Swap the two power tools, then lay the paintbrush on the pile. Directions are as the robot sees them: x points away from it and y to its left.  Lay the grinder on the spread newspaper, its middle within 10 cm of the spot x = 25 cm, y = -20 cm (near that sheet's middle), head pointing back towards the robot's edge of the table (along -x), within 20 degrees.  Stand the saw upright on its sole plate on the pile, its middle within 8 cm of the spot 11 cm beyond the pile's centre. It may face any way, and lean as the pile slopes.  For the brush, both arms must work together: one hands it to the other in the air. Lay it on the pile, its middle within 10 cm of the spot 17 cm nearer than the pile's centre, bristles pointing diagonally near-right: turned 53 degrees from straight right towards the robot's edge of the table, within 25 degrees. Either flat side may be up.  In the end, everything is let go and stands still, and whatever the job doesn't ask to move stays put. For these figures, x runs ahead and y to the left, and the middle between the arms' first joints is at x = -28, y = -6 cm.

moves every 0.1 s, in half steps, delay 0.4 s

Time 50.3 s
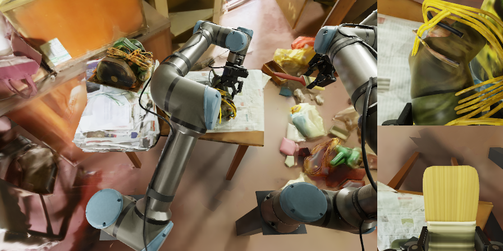C561 R617675397466594499503500400054 L540724410473577443406466499088

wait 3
L502496502
L503492506
L506484513
L508482515
L510480517
L508478515
L508478515
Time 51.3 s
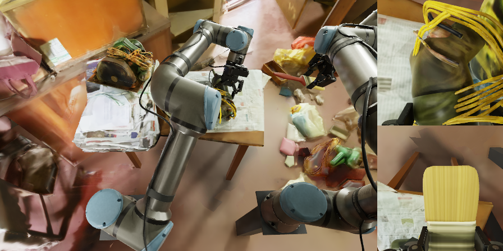C561 R617675397466594499503500400054 L541722411473578443406466499088

L508478513
L507476511
L503474506
L501474504
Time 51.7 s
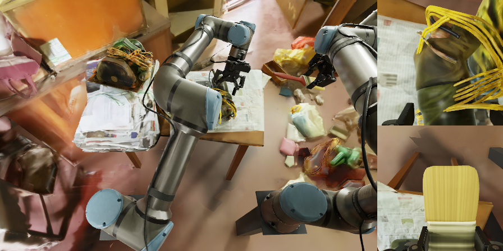C561 R617675397466594499503500400054 L542717414473578443406466499088

L502474502
L500472502
L500472500
L500484500
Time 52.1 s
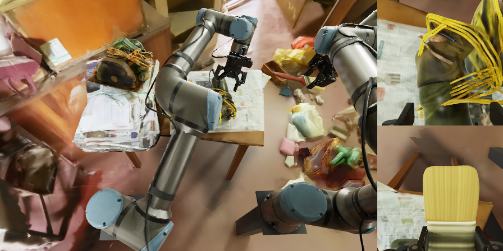C561 R617675397466594499503500400054 L543713415473578443406466499088

L500496500
hold
hold
L498500502
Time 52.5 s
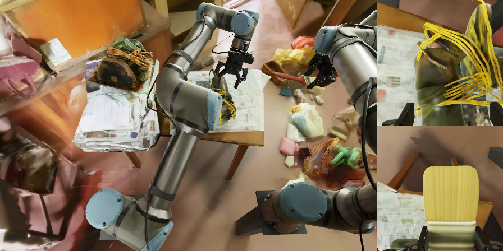C561 R617675397466594499503500400054 L543707416473578443406466499088

L494492503499504496500
L487480506499508492500
L479468509500512486500
L472454512502514482500
L466444513503518478500
L458436512503522476500
